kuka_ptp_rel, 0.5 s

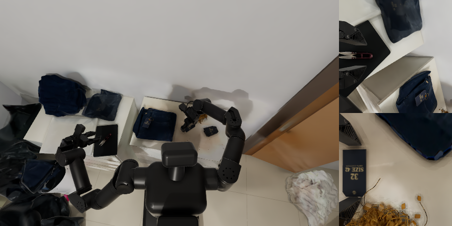R joints -86 -27 99 -74 -123 70 -35, 450 -120 -13, 0 0 -100, 58 -81 0, 101. L joints 24 40 52 -109 0 37 -83, 327 541 105, 55 -37 -75, -57 -82 -1, 46. Camera -135 33 1322, 47 0 -88, 1 -100 1

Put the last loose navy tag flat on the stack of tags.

R: PTP_REL {A1 -1.52, A2 0.12, A3 1.26, A4 -0.09, A5 -1.39, A6 0.15, A7 0.01}
R: GRIP(84.2)
L: GRIP(45.7)
